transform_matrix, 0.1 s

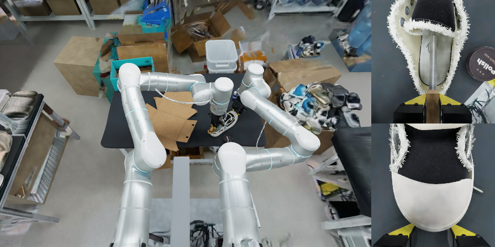R 753 -382 26, -9 11 -99, 75 66 0, 37. L 580 -189 104, -2 3 -100, -74 -68 0, 14. Camera -117 -18 1266, 53 2 -85, 0 -100 -2
right matrix: -0.658 0.747 -0.091 0.753 0.739 0.665 0.107 -0.382 0.141 0.003 -0.990 0.026; gripper: 0.037
left matrix: 0.675 -0.737 -0.024 0.580 -0.737 -0.676 0.026 -0.189 -0.036 0.000 -0.999 0.104; gripper: 0.014

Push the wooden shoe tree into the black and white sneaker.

right matrix: -0.659 0.747 -0.092 0.753 0.739 0.665 0.107 -0.382 0.141 0.003 -0.990 0.026; gripper: 0.036
left matrix: 0.669 -0.743 -0.007 0.588 -0.743 -0.669 0.008 -0.198 -0.011 0.000 -1.000 0.097; gripper: 0.000
